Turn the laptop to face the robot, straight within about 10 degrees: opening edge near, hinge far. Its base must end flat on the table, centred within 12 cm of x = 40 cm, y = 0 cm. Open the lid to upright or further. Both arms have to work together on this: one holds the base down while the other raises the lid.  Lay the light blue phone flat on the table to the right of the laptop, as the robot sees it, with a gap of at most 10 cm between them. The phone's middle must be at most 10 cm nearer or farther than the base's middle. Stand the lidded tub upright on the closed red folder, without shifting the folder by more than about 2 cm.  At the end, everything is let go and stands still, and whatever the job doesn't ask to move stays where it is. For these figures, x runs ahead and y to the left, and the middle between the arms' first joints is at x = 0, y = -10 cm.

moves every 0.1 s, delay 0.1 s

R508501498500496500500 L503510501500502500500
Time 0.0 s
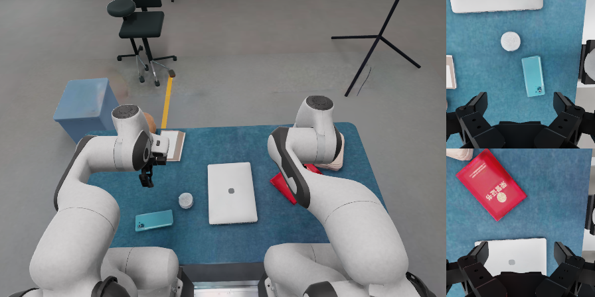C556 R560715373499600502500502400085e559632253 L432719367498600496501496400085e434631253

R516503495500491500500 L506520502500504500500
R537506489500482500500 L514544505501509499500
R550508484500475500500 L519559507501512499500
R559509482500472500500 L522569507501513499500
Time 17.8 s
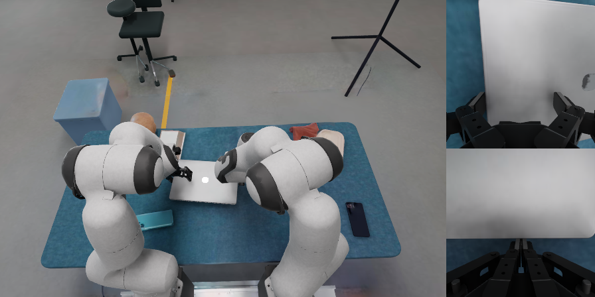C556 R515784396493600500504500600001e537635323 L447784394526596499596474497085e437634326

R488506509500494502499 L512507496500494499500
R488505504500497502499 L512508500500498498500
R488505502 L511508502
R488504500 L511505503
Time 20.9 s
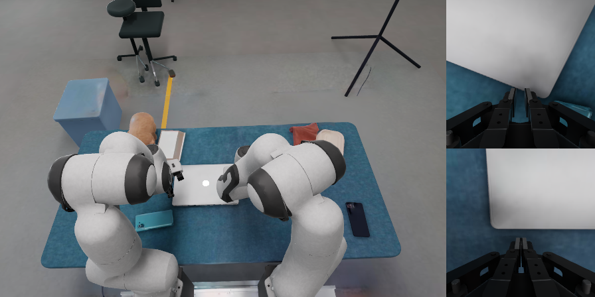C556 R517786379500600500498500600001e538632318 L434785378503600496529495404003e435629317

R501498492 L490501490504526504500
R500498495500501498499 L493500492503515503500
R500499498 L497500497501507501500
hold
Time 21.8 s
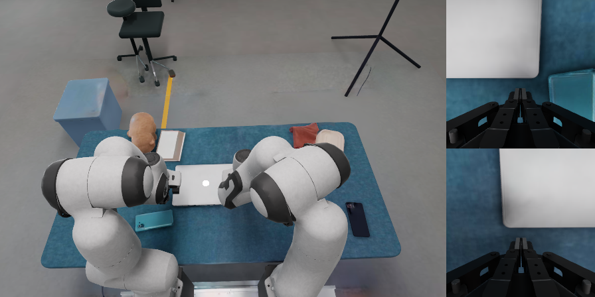C556 R518785376502600500498500600001e539630315 L431785375498600500502500400001e434628315

hold
R500505501 L501504500
R499510501 L502509500
R498512502 L502512501
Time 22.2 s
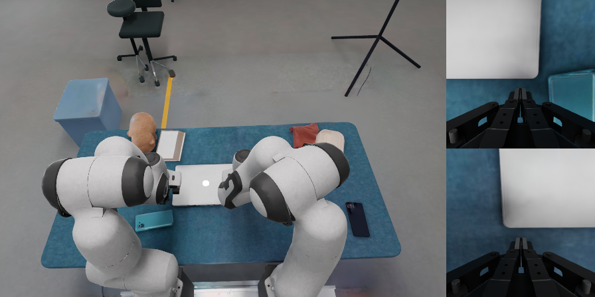C556 R518787376503600500499501600001e538631316 L432787374498600500502500400001e434629316

R497510501 L501511502
R496505501 L503505501
R495503501 L505502501
R494502501 L507501500
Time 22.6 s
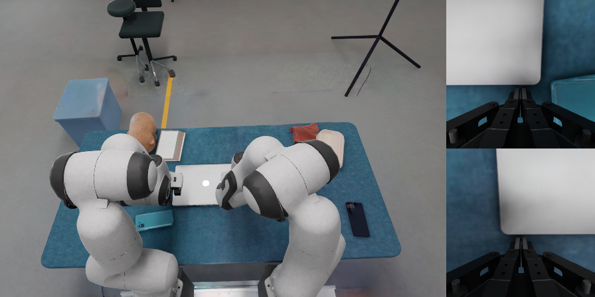C556 R516789377503600500498500600001e535633319 L433790375498600500502500400001e435631320

R493501500 L507501500
R493500500500499501499 L507500500
R490499500499499501499 L510499500499500500499
R490490501493500501499 L510490501493500500499
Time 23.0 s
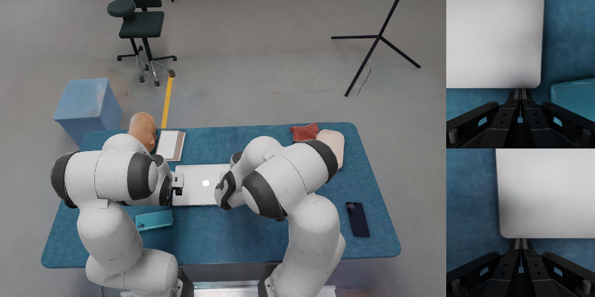C556 R515790377503600499498501600001e535633318 L433790375498600499502499400001e435630319

R491481502488500501499 L510481502488500500499
R490470505484500501499 L509471507484500500499
R490467508483500501499 L509469509483500500499
R490474508485499501499 L508475509485500500499
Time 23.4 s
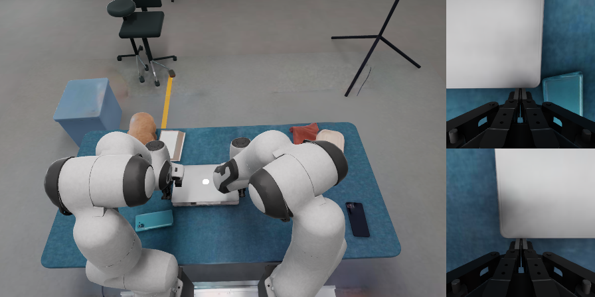C556 R516780378504597477499523597001e539632318 L434780376498597477503477403001e434629316

R491480508488500502499 L508481509488500500499
R499492504495500502499 L500493505495500499499
R506498502 L492499503
R513503498500504505499 L484503500502499495499
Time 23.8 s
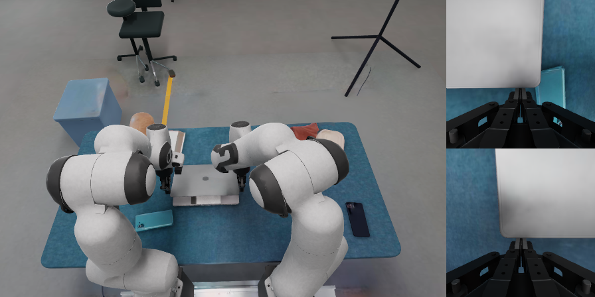C556 R516775380503595467498533595001e540632320 L433775378499595468502468405001e434629317

R518504495499508509499 L480504497502498492499
R510507496499513516499 L489506497505496484499
R499509494498517520499 L499508496507495479499
R494511494498517522499 L502509495507495477499
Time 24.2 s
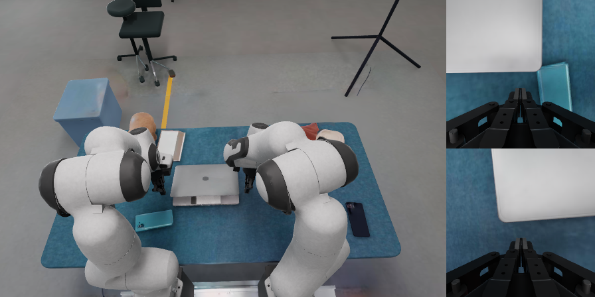C556 R521777378478591466509537592001e544632321 L429777377521594474501473404001e430629317

R497511495498517521499 L501509496507495478499
R497510496498518521499 L502509497507495478499
R497510496499517521499 L502510497507495477499
R497510496499514518499 L501508498505496481499
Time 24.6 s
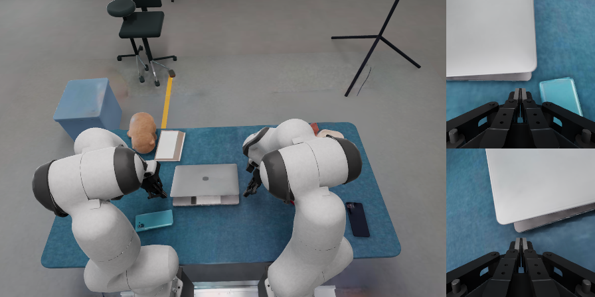C556 R520781376443578472521546587001e547634327 L430781375553584487501484401001e426631320

R498508497499512514499 L499506499504496485499
R497504500500507507499e509504509 L500503500502498493499
R498501501e507501502
hold
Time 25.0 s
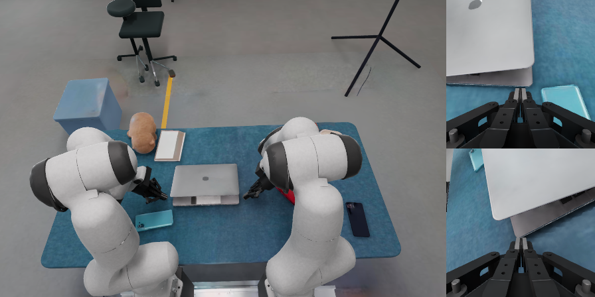C556 R519784375431570478524550583001e549636331 L430782374564576492502488401001e421634324

hold
hold
hold
hold
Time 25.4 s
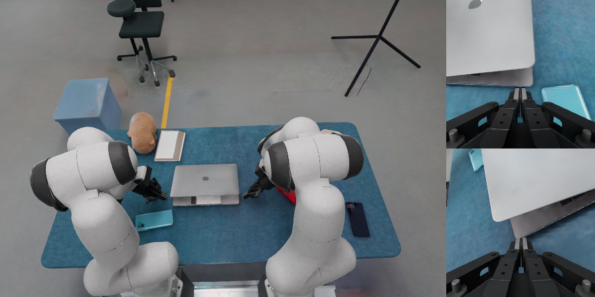C556 R519784375432570478524550583001e550636331 L430782374564577492502488401001e422634324

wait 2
R490502499 L501499500
R480505500 L503499500
R474507500 L506499500
R475508501 L508499500
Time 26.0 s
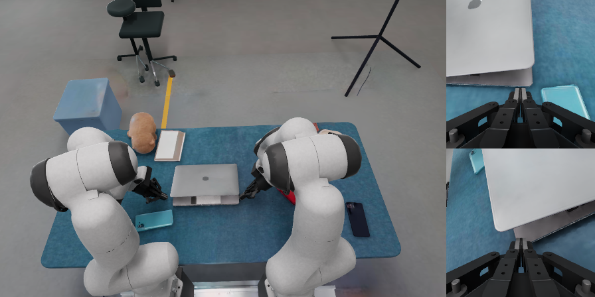C556 R512785374432570478524549584001e548636331 L430782374563577492502488401001e422633324

R486506502 L511499501
R495504502 L512499501
R500504502 L511499501
R500504501e506503506 L508499501
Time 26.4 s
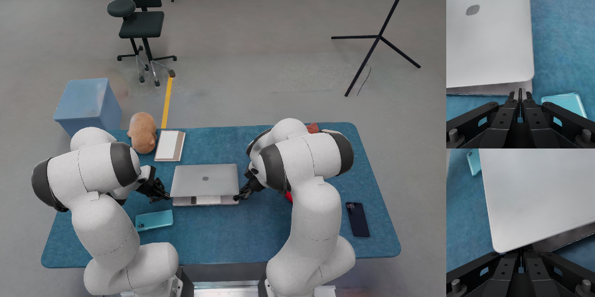C556 R509786374432570478524549583001e546637332 L435782374563577492502487401001e423633323

R500505501e507503506 L506499501
R501504501 L505500501
R500500500 L500500500
R500500500 L500500500
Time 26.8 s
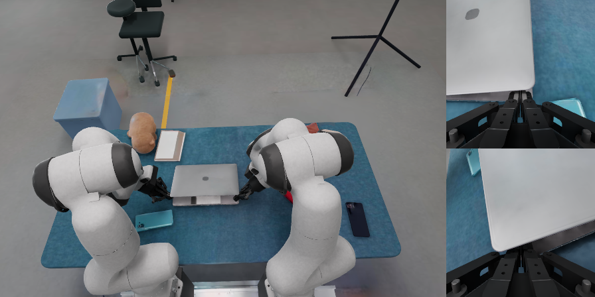C556 R509787374432570478524550583001e546638333 L436781375563577492502488401001e424632323

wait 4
R499501501
R499502502
R499502502 L501500501
R499503501 L502499502
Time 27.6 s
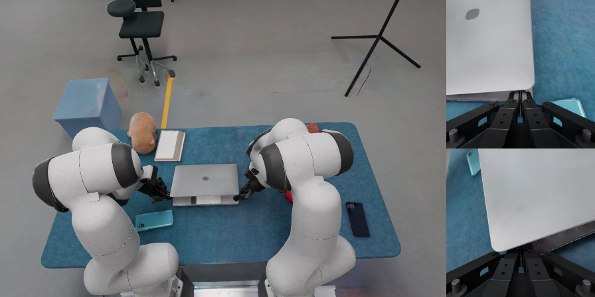C556 R509787374432570479524549584001e546638333 L436781375563577492502488401001e424632323

R499504500 L501499502499501500499
R499505500 L501500501
R499506501 L501495502
R499508501 L502490504
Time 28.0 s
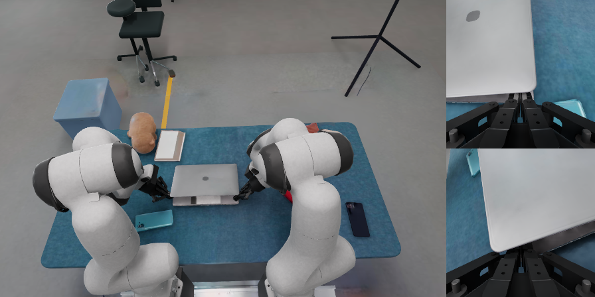C556 R509787374431569479524549584001e547638333 L437781375563577491502487401001e424632322

R499508501e505504508 L501479509497500500499
R499508501e505504507 L500471514496500500499
R499508501 L500466520495500500499
R499508500 L500466523494500500499
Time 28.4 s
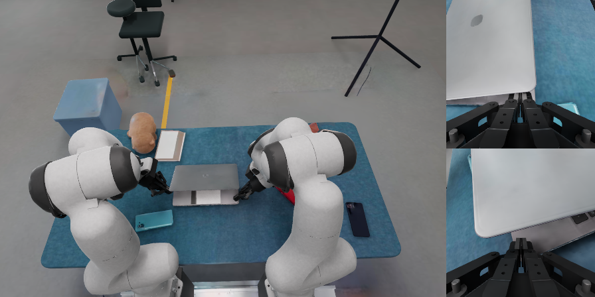C556 R509787375430569479524550583001e548638334 L436771380563577488502483402001e425630319

R499508500 L500468528494501500499
R499508501 L499470531494501499499
R499508501 L499475533494500500499
R499508500 L499479534494500500499
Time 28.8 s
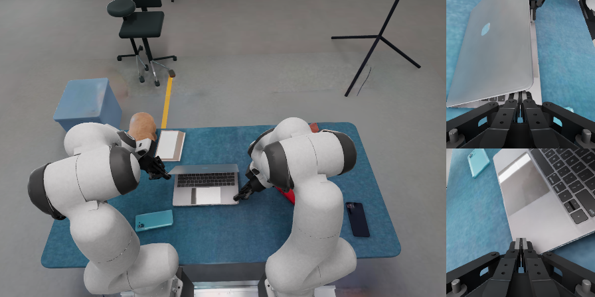C556 R509787374430569479524550583001e548638334 L436758392563575482502475403001e425631320

R499508500 L499482538495500500499
R499508500e504504506 L499484540494500500499
R499508500e505504506 L499489541494500500499
R499508501 L499493542494501500499
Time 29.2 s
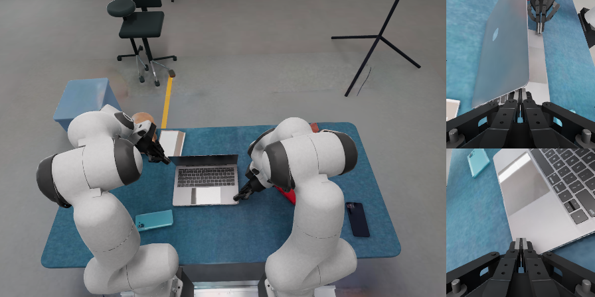C556 R509787374430569479524550583001e549638334 L435751407563574476502468405001e423636329

R499508501 L499498541494500500499
R499508500 L499501542494500500499
R499508501 L499504538496500500499
R499508500 L499506533496501500499
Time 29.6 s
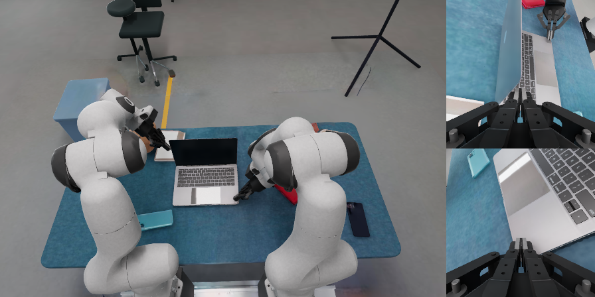C556 R509787374430569479524550583001e550638334 L434751424564571471502461408001e421646341

R499508500 L499505521
R499508501 L499504514
R499502500e505500501 L498501501
R499496500e506497496 L496500493
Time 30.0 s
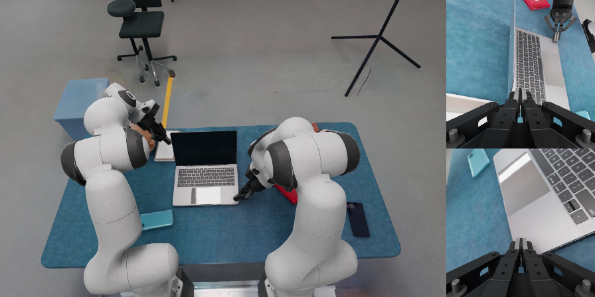C556 R509787375431569479524550583001e550638334 L434753430564571469501459409001e420652347

R499496500 L497500493
R500497500 L498501497
hold
hold
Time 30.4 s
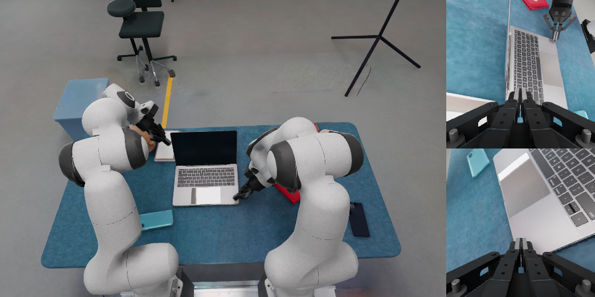C556 R509785375432570479524549584001e552637333 L433752428564570469501459409001e420651346

L498502500
L498501500
hold
hold
hold
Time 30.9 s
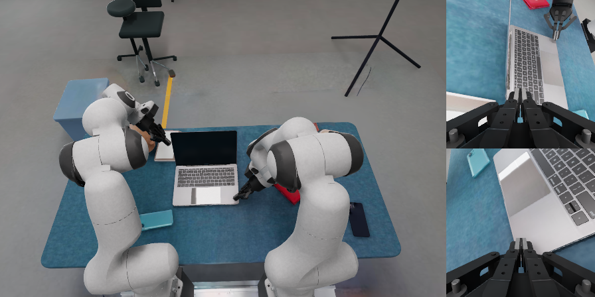C556 R509786375432570479524549584001e552636331 L433753428564571469501459409001e420650345

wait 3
R503490500 L496499492
R506480500 L492498484
R520459496501501493499 L485497462502499503499
R532446491502503487499 L481497448505499506499
R546448493503505483540 L483501436508499509499
